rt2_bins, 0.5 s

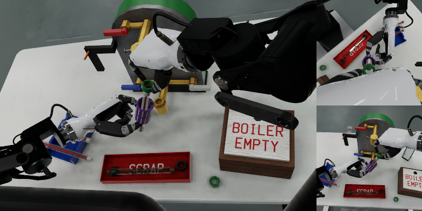R 357 -40 251, -20 47 -86, 66 71 24, 24, tips -42 126 187, -45 171 205, -49 122 152, -69 128 142, -89 134 133. L 355 6 126, -2 -99 -12, 100 -2 1, 13, tips 37 103 197, 40 153 209, 44 111 154, 66 116 149, 87 119 142. Camera 6 -209 714, 53 25 -81, 13 -97 -22

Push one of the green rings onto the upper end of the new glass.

0 128 129 123 130 129 127 235 128 128 128 128 128 128 128 128 128 128 128 128 128 128 128 128 128 128 128 128 128 255 128 128 128 128 128 128 128 128 128 128 128 128 128 128 128
